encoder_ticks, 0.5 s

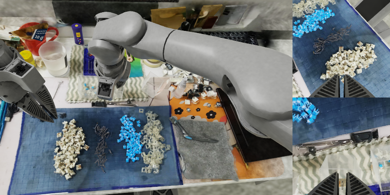R joints 6 -5 -114 -55 -12 18 61, 636 -1 56, 27 -7 -96, 26 97 1, 13. L joints -24 36 145 -65 -49 -31 -69, 493 183 121, -25 -35 -90, -82 58 0, 8. Camera 179 27 764, 48 -16 -86, -12 -99 12
2111,1996,747,1421,1917,2253,2747,13,1769,2454,3700,1304,1485,1690,1266,8

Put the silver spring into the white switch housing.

2109,2000,744,1427,1915,2253,2748,9,1769,2454,3700,1304,1485,1690,1266,7
